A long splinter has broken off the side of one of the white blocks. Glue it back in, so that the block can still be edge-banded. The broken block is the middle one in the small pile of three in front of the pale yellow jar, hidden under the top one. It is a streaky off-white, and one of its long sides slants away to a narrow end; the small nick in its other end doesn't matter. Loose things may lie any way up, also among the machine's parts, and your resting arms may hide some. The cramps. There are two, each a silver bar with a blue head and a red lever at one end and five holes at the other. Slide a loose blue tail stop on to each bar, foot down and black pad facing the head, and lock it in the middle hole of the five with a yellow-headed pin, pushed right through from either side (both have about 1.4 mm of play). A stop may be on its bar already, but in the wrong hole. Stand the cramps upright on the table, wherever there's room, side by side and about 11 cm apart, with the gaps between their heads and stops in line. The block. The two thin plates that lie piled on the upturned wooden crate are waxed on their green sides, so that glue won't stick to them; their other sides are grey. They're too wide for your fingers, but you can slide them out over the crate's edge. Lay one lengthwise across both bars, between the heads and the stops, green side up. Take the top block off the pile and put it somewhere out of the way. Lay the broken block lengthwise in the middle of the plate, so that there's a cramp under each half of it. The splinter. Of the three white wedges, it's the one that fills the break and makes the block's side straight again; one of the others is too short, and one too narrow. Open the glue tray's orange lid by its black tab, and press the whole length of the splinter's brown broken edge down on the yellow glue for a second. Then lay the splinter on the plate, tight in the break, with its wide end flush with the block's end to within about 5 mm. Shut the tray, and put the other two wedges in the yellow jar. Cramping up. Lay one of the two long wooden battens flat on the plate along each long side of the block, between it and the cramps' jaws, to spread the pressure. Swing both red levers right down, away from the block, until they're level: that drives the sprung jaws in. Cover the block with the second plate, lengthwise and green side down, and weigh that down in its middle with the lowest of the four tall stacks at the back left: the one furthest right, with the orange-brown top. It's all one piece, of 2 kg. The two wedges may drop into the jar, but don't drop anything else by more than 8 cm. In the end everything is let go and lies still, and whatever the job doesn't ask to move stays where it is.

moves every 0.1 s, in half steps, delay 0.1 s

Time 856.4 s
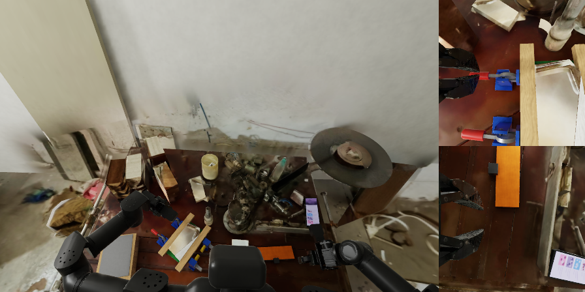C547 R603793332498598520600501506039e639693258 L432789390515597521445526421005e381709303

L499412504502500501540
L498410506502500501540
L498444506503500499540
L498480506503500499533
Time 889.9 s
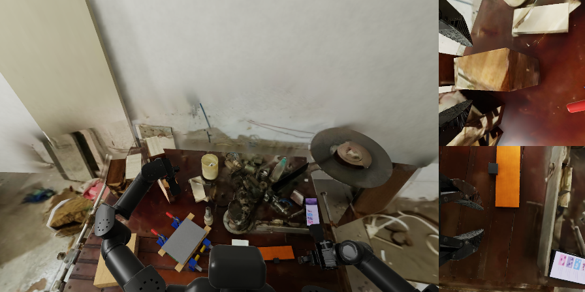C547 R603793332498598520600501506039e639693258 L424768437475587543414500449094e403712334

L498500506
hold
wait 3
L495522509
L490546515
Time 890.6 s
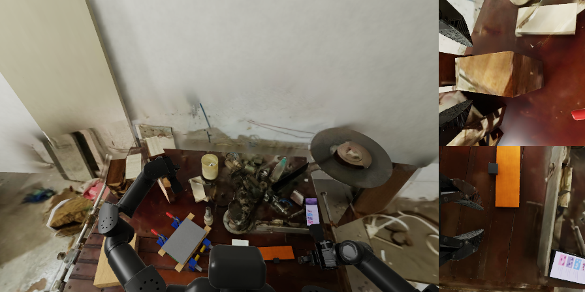C547 R603793332498598520600501506040e639693258 L423768439474587543415501448094e406712336

L490554509
L492544503
L495530502
L497526501
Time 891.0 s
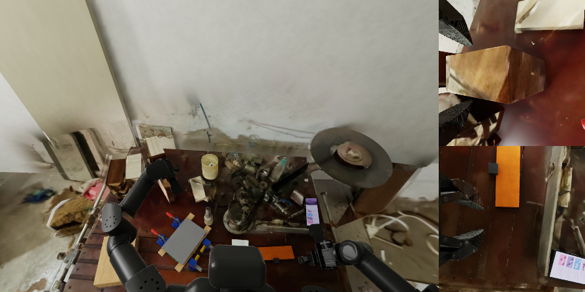C547 R603793332498598520600501506040e639693258 L421776442474586543415501448094e407714337

L500518500499500502460
L501510498499500502460
L501506496498500499460
L501506496498500499460
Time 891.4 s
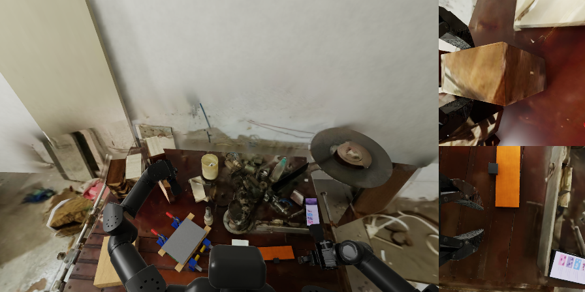C547 R603793332498598520600501506040e639693258 L421778442474586543415500447078e408715337

L501506496500500500460
L503504497500500500460
L503504497
L501504498
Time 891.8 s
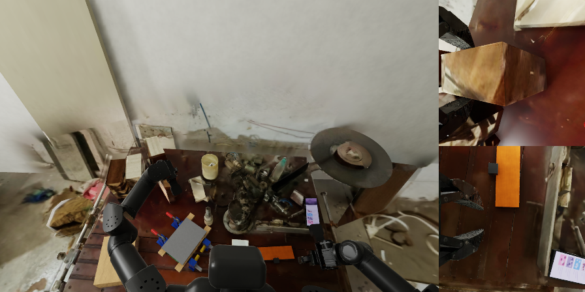C547 R603793332498598520600501506040e639693258 L421778442473586543415500447078e408715337

L501486498
L501468496
L500428500
L496388509
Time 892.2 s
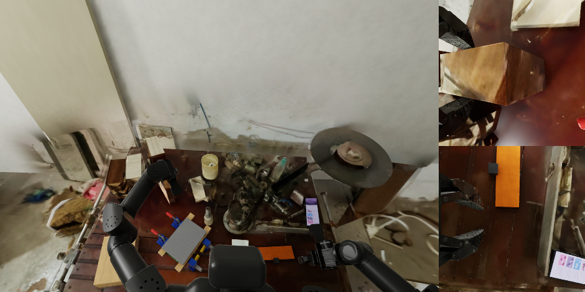C547 R603793332498598520600501506040e639693258 L422777440474588540415498448078e408714337

L495398524509498499490
L498428527511498498490
L498464516507498498490
L498472512507500498490
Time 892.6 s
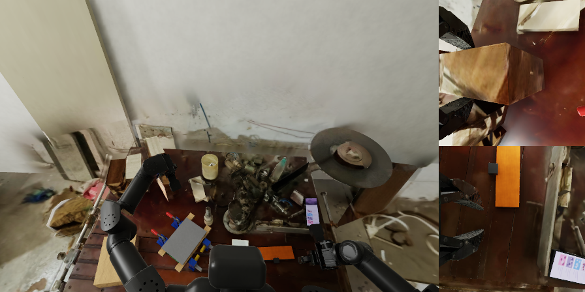C547 R603793332498598520600501506040e639693258 L421767440473588540415498448078e408710338

L500472513507500498490
L498470512506498500490
L498474512
L500478511
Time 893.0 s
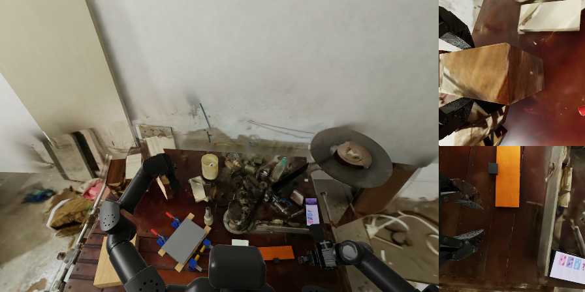C547 R603793332498598520600501506040e639693258 L421766441473587541415498448078e408710338

L504488506
L502496501
hold
hold
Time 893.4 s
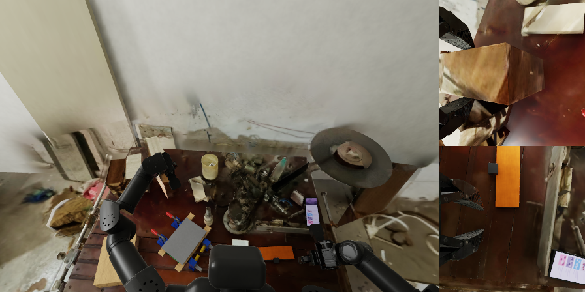C547 R603793332498598520600501506040e639693258 L421764442473586542415499448078e407710338

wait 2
L499498497501504496490e493500495
L500490489504512491490e475504480
L497476473507520488490e453508461
L489458455512530485490e433508439
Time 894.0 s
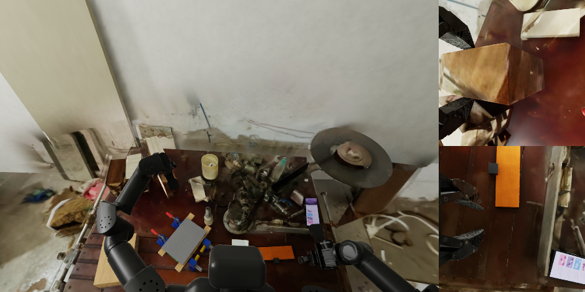C547 R603793332498598520600501506040e639693258 L422761440480586546412504453078e404710335

L483434438516538487490e420502418
L478408417520542493490e417490402
L477392397523546502490e421478391
L483390380521548512490e431464388
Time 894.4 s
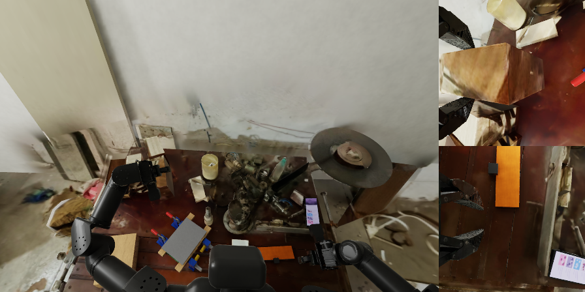C547 R603793332498598520600501506040e639693258 L419747427500581559403514481078e390708319

L490404368515548523490e445452392
L494426367510544530490e460446402
L498448380505536532490e473448417
L497470405499526530490e484454441
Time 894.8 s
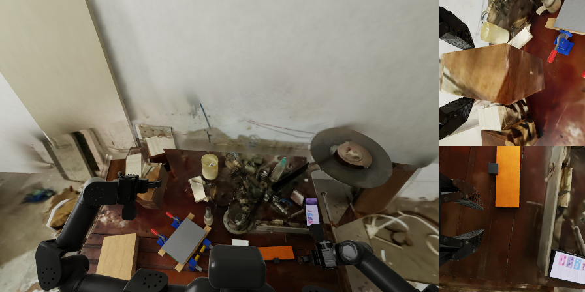C547 R603793332498598520600501506040e639693258 L418728401509576565401498516078e379700300

L497488441497516520490e494470466
L495496479500506506490e497488486
L494496500
L492498503
